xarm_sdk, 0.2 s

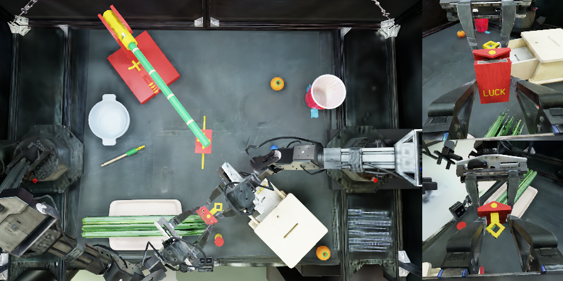R -130 -21 175, -60 71 -38, 76 65 0, 31. L -158 7 144, 60 -74 -31, -78 -63 0, 49. Camera -6 4 1005, 6 -2 -100, 0 -100 2
right.set_servo_cartesian([-130.3, -21.3, 175.4, -179.3, -67.8, 129.6])
right.set_gripper_position(421)
left.set_servo_cartesian([-157.7, 6.7, 143.9, -179.6, -72.2, -51.4])
left.set_gripper_position(672)

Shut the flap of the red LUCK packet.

right.set_servo_cartesian([-131.7, -18.2, 181.2, -181.1, -68.3, 131.1])
right.set_gripper_position(419)
left.set_servo_cartesian([-151.4, 3.7, 146.8, -178.7, -72.8, -51.6])
left.set_gripper_position(76)
